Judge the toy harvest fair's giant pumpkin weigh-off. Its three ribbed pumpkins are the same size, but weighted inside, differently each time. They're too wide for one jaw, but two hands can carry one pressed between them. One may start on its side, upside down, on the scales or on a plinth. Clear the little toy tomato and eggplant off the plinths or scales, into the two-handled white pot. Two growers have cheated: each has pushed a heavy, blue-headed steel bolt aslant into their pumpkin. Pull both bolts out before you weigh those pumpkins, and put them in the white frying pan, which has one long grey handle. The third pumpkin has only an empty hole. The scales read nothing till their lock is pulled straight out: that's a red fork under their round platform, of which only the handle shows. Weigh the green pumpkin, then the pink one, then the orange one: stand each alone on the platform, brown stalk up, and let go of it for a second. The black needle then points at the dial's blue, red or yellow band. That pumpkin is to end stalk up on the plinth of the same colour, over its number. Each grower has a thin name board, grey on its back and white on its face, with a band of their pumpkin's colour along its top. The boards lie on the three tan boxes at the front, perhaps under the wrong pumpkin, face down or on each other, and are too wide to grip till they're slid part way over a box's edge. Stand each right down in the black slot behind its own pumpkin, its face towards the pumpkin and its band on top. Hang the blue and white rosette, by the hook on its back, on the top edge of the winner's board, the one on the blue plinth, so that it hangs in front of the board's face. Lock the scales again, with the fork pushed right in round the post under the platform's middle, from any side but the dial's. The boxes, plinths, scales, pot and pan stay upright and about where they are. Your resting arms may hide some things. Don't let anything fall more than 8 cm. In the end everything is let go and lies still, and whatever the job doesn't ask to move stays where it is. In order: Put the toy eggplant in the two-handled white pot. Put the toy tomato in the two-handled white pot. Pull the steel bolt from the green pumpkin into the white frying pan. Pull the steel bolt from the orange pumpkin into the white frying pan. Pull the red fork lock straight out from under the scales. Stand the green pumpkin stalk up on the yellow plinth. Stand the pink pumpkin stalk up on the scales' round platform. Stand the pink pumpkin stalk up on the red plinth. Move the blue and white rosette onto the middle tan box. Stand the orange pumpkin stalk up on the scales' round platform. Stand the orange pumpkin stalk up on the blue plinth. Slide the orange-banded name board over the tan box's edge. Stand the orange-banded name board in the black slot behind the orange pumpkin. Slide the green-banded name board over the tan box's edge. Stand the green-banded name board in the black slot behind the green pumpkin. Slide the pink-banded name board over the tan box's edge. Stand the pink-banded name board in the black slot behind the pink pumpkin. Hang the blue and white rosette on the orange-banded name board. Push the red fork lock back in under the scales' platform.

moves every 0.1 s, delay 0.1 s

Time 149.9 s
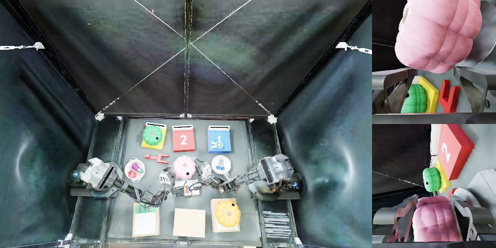C564 R511778327432526568510596474053 L485779315542540582487414549052

R486494481502493506500 L514508500502504497500
R484492478502492507500 L512506500502504498500
R484490478502492507500 L512505500502504498500
R484490477502492507500 L512505500502503498500
R483488477501492507500 L512502500502503498500
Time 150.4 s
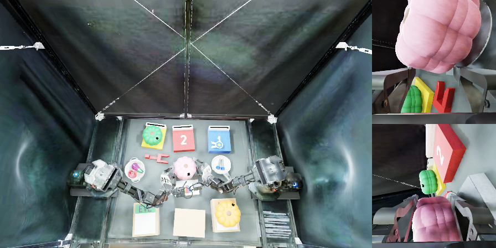C564 R512783327433525569510596474053 L486784315542540581488414549052

R483487476501492507500 L512502500502503498500
R482488475501492507500 L512503500502504497500
R482487475502492507500 L512501500502504497500
R482485476501492507500 L511499500502504498500
R481483475501491507500 L510497501501503497500
